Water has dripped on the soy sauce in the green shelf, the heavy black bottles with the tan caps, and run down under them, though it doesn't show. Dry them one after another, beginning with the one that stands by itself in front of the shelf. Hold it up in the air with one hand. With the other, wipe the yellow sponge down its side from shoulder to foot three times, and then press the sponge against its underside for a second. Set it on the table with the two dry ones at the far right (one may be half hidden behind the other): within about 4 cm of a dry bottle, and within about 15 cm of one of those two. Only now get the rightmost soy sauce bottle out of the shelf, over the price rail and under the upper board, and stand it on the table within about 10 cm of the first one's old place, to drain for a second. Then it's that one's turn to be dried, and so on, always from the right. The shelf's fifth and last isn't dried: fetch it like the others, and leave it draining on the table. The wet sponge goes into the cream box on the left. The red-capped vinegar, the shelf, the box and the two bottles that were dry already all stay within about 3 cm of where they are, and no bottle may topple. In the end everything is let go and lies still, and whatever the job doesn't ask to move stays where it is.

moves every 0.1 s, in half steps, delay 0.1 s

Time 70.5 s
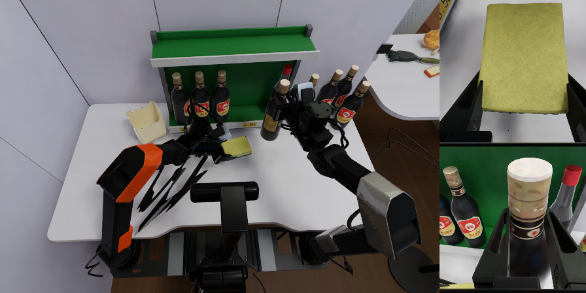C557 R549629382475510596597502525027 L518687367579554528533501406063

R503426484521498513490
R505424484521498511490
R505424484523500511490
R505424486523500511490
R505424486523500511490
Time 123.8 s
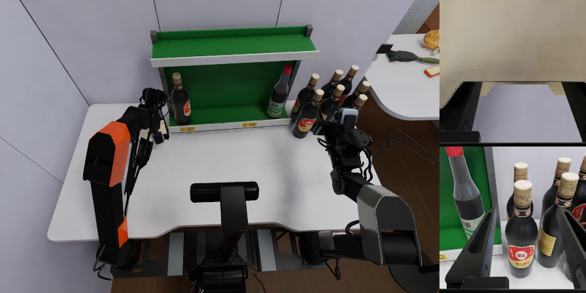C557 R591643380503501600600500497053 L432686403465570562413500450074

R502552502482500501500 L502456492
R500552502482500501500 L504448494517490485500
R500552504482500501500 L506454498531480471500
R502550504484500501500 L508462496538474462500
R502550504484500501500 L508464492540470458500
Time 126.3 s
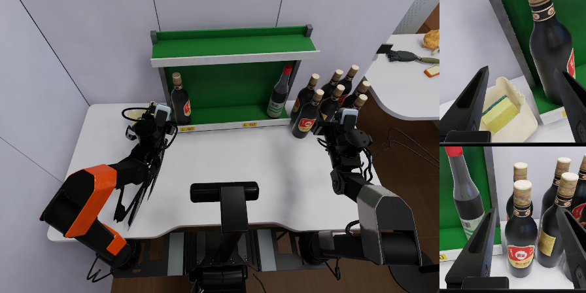C557 R591643380504501600600500496053 L459650387505506600597525494064

R502550502484500501500 L539492514508506452500
R502550502484500501500 L531492520505504470500
R500552504482500501500 L526490537503502486500
R500554504482500501500 L521484553502498496500
R502552502482500501500 L514490537
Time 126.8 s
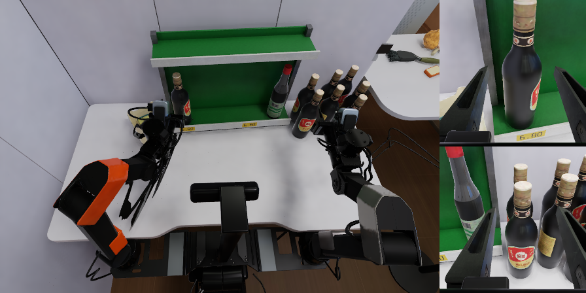C557 R591643380504500600600500496053 L466647393508500600600500492064

R502552502482500499500 L505498514
R502552502482500499500
R500552504482500501500
R500552504482500501500
R502552504482500501500
R502552502482500501500
R502552502482500501500
R500552502482500501500
R500552504482500501500
R502552504482500501500
R502552504482500501500
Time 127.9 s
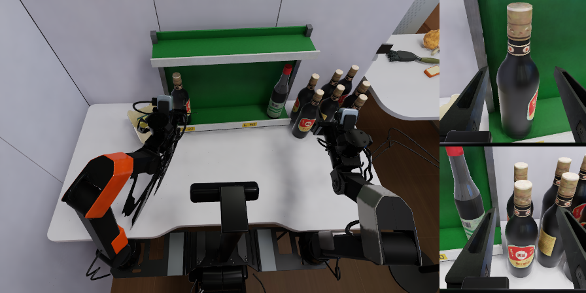C557 R591643380503501600600500497053 L467648396507501600600501493064

R502550502484500501500
R500550502484500501500
R500552504482500501500
R502552504482500501500
R502552502482500501500
R502552502482500501500
R500552502482500501500
R500552504482500501500
R502552504482500501500
R502552504482500501500
R502552502482500501500
R500550502482500499500
R500550504484500499500
R502550504484500501500
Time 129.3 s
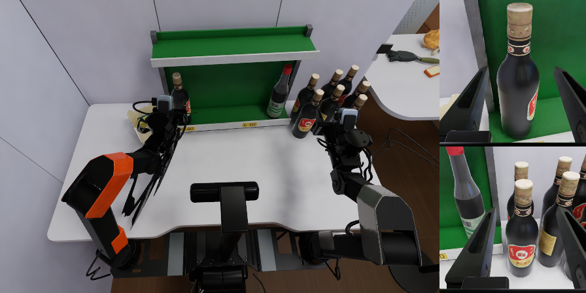C557 R591643380503501600600500497053 L467648396507501600600501493064

R502552504482502501500
R502552502482502501500
R502552502482500501500
R500552502482500501500
R500552504482500501500
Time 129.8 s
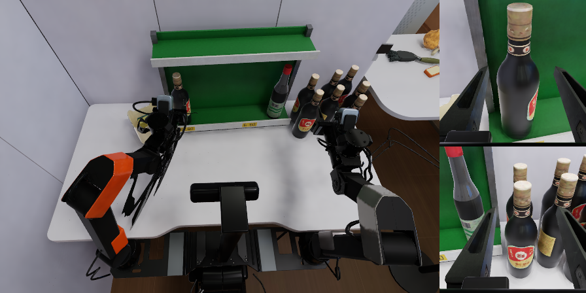C557 R591643380504500600600500496053 L467648396507501600600501493064

R502552504482500501500 L501500524500500500495
R502552504482500501500 L502502546500500500495
R502552502482500501500 L501504570500500500491
R500550502484500501500 L502512582498500500493
R500550502484500501500 L500506572500500500489
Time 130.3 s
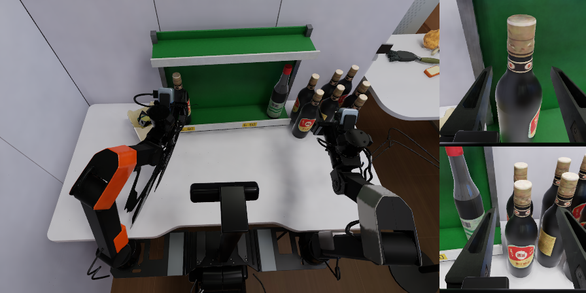C557 R591643380503501600600500497053 L467647406508500600600500492054

R502552504482500501500 L501504558500500500492
R502554504482500501500 L500502532500500500460
R502552504482500499500 L499500512500500500460
R500552502482500501500 L500502502498500502467
R500552502482500501500 L500502502498500502473
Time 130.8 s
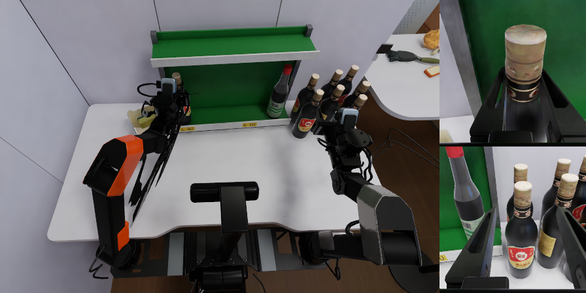C557 R591642380503500600600500497053 L468648414508500600600500492028

R502552502482500501500 L500502502500500500473
R502552504482500501500 L498502502500500500473
R502552504482500501500
R500552504482500501500
R500552502482500501500 L496470496508500496490
R502552502482500501500 L494440492514500493490
R502552502482500501500 L493406488516500493490
R502552504482500501500 L491374482520500491490
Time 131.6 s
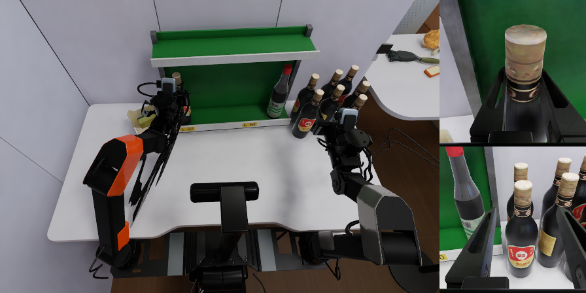C557 R591643380503501600600500497053 L468648414508502600600501492028

R500552504482500499500 L489348471523498489490
R500552504482500501500 L490324463527498487490
R502552502484500501500 L491342429529500485490
R502550502484500501500 L501376400529502485490
R502550502482500501500 L516418373521504487490
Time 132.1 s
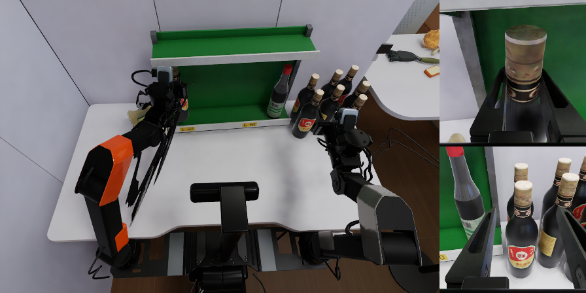C557 R591642380503500600600500497053 L467633406506501600600500494028

R500554504482500501500 L527442363517508489490
R500552504482500501500 L558452381519518489490
R502552504482500501500 L581450402521526485490
R502552502482500501500 L605458431521532483490
R502552502482500501500 L617466448519536485490
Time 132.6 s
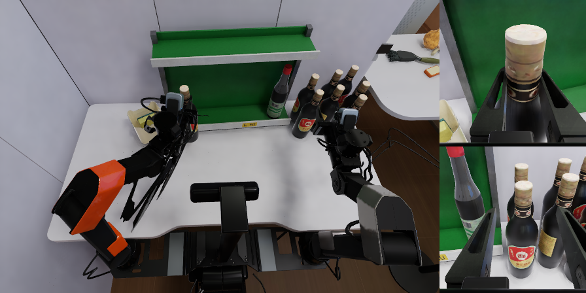C557 R591643380503500600600500497053 L483638383520501598598501480028

R502552502482500501500 L620470460517536485490
R502552504482500501500 L620472460517536485490
R500552504482500501500 L618466460517536483490
R500552504482500501500 L618456460517536481490
R502550502482500499500 L610454463517532479490
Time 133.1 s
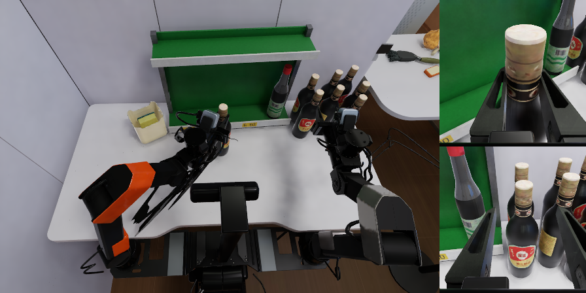C557 R590643380503501600600500497053 L514649376549503587587502451028

R502550502484500499500 L602456465517530479490
R502550504484500501500 L563462475515520479490
R500550504482500501500 L527466485515510479490
R500552502482500501500 L504470492513502483490
R502552502482500501500 L496474498509500488490
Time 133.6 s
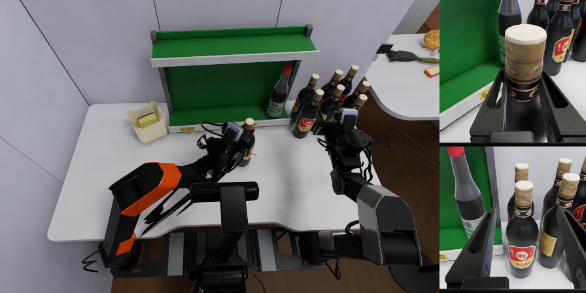C557 R590643380503501600600500497053 L530658371562501578578500438028

R502552504482502501500 L498492498504500496490
R502552504482500501500 L502512500500500502490
R500550504484500501500 L502510500500500502523
R502550502484500501500 L500506500500500500523
R502550502482500501500 L500500500500500500519
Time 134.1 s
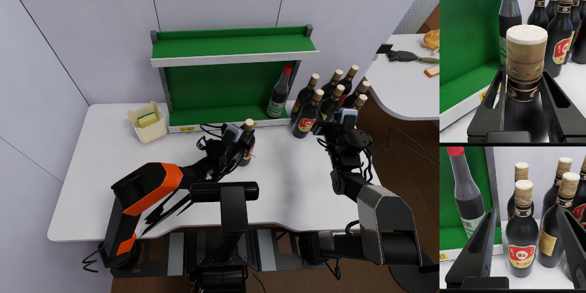C557 R591643380503500600600500497053 L530657371562499579579500438047

R502552502482500501500
R502552504482500501500
R500552504482500501500
R500552504482500501500
R502550502484500501500
R502550502484500501500
R502550502482500501500
